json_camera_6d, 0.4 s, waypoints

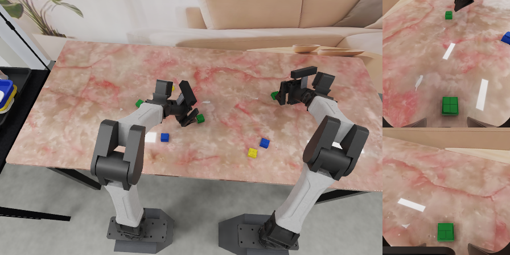R 414 -141 908, -23 -44 87, 96 -25 13, 65. L 2 -53 852, 77 -3 64, 36 85 -39, 62. Camera 787, 1 -46 -89
{"right": {"position": [0.414, -0.141, 0.908], "rotation": [-0.163, -0.864, -0.476, 0.959, -0.252, 0.129], "gripper": 0.065}, "left": {"position": [0.002, -0.053, 0.852], "rotation": [0.533, -0.531, -0.658, 0.359, 0.847, -0.393], "gripper": 0.062}}

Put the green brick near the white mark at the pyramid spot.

{"right": {"position": [0.414, -0.141, 0.908], "rotation": [-0.163, -0.863, -0.477, 0.959, -0.252, 0.128], "gripper": 0.065}, "left": {"position": [0.015, -0.062, 0.855], "rotation": [0.537, -0.514, -0.669, 0.347, 0.857, -0.381], "gripper": 0.062}}
